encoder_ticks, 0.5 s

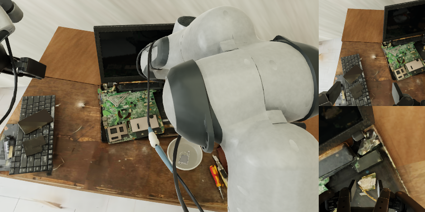R joints 28 34 -14 -111 13 143 21, 595 -74 30, -1 0 -100, -27 -96 0, 45. L joints 8 -65 5 -163 -2 127 11, 345 287 386, 48 -1 -88, 0 -100 1, 89. Camera 4 -22 845, 55 0 -83, 11 -99 8
2368,2438,1892,784,2197,3676,2288,45,2138,1314,2101,189,2028,3490,2173,89

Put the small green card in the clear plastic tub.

2369,2440,1892,770,2202,3698,2301,44,2138,1314,2101,189,2028,3490,2173,89
